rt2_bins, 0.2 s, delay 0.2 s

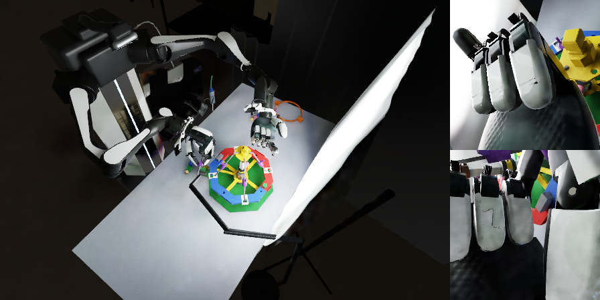R 396 4 169, 44 -42 -80, -73 -68 -4, 14, tips 39 88 66, 40 49 70, 23 74 8, 39 72 -5, 53 72 -17. L 623 168 360, 96 -16 23, 10 -57 -82, 40, tips 29 -105 73, 31 -40 76, 20 -74 9, 32 -73 -5, 47 -73 -20. Camera 792 -290 1024, -36 40 -84, 74 67 0

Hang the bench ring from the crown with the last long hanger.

0 132 147 141 114 121 126 255 128 128 128 128 128 128 128 128 128 128 128 128 128 128 128 128 128 128 128 128 128 133 128 128 128 128 128 128 128 128 128 128 128 128 128 128 128
